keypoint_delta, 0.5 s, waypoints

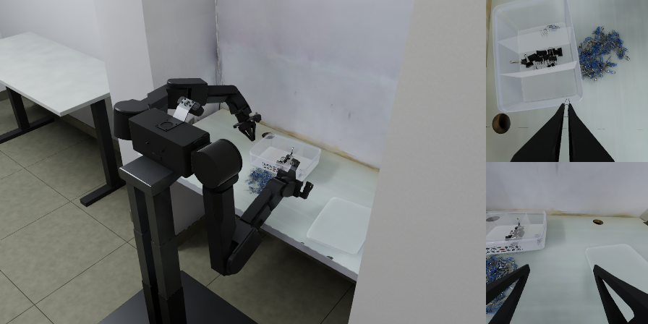R 228 1094 1461, 61 36 71, 76 -1 -65, 99. L 43 1091 1783, 40 87 -31, -69 6 -72, 7. Camera 1214, 0 56 83, 100 0 0

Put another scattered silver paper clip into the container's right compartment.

R500500500503500497497500503 L672509357537501617512488618
